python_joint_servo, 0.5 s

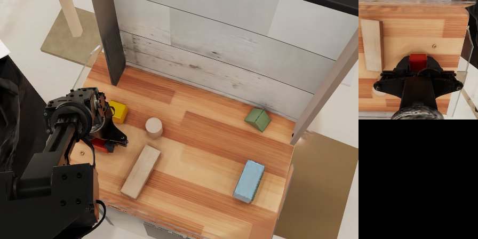R joints 26 17 31 1 41 23, 263 116 26, 1 -1 -100, -1 100 -1, 30. Camera 69 -92 782, 34 12 -93, 34 -94 0
arm.servo_j([0.455, 0.300, 0.545, 0.023, 0.716, 0.405])
arm.gripper.move(0.030)

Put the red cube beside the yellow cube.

arm.servo_j([0.455, 0.325, 0.545, 0.024, 0.691, 0.403])
arm.gripper.move(0.044)
